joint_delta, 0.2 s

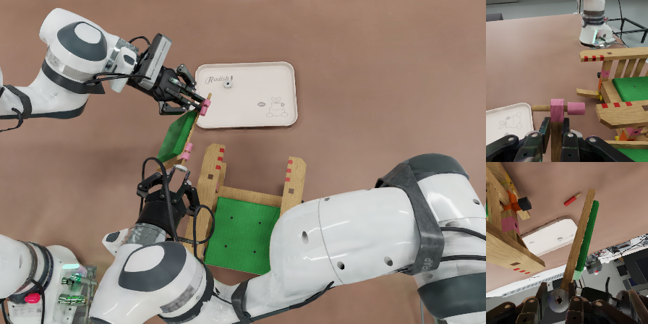R joints 85 44 12 -73 -65 86 -40, 185 161 252, 86 -17 -47, 31 92 24, 25. L joints -13 1 -17 -137 -75 123 131, 358 122 238, -25 -80 -55, -95 30 -1, 14. Camera -82 7 1034, 35 2 -94, -1 -100 -2

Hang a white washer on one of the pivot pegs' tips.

R496486501482495512499475 L500500500500500500500486
